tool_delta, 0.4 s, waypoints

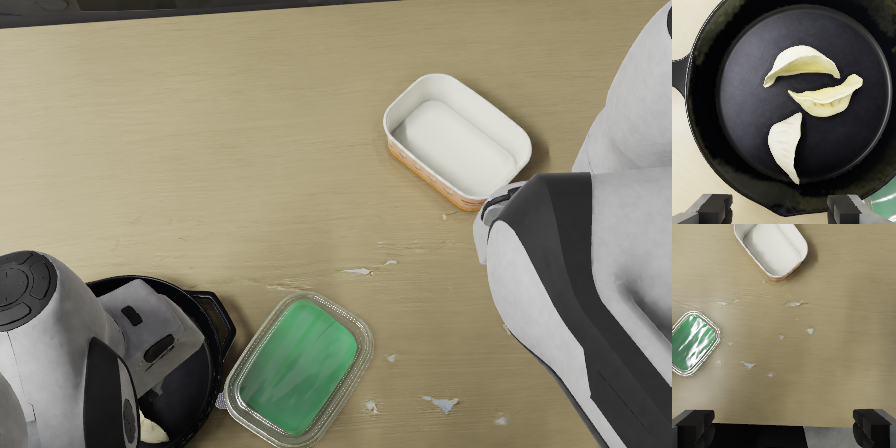R 202 647 266, 1 100 -2, 99 -1 13, 78. L -206 863 190, 7 99 -8, 75 0 67, 51. Camera 962, 0 91 41, 100 0 0

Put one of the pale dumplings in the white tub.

L518501564500513498501
